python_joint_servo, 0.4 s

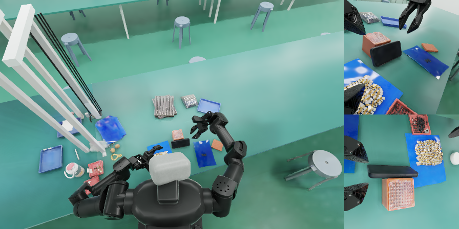R joints -61 -35 63 -56 -7 2 83, 516 -183 125, -17 49 -85, 98 19 -9, 40. L joints 3 55 -34 -126 -34 4 -28, 368 53 142, 45 -69 -56, -60 22 -77, 92. Camera -81 -15 1375, 54 -1 -84, -1 -100 0
right.servo_j([-1.073, -0.604, 1.106, -0.981, -0.127, 0.042, 1.446])
right.gripper.move(0.040)
left.servo_j([0.054, 0.965, -0.594, -2.197, -0.589, 0.063, -0.481])
left.gripper.move(0.092)

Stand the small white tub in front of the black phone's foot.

right.servo_j([-1.068, -0.608, 1.106, -0.990, -0.130, 0.049, 1.445])
left.servo_j([0.057, 0.955, -0.586, -2.201, -0.571, 0.076, -0.479])
